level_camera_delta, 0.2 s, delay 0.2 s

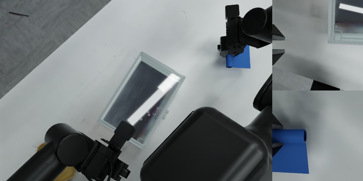R 370 956 307, 25 97 -1, 97 -25 -2, 25. L -43 856 -131, 29 91 -29, 80 -39 -44, 17. Camera 1030, 0 99 16, 100 0 0

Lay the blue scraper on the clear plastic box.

R501465503501499499475 L500500500500500500501
